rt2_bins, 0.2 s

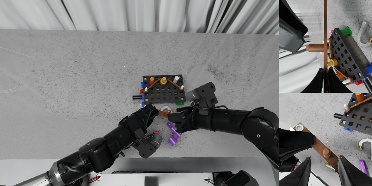R 206 -58 207, 30 65 -70, 49 -73 -48, 34. L 216 7 185, 56 -68 -48, -30 37 -88, 5. Camera 61 52 740, 37 0 -93, 2 -100 0

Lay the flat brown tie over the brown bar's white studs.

0 130 132 124 128 125 127 171 128 128 128 128 128 128 255
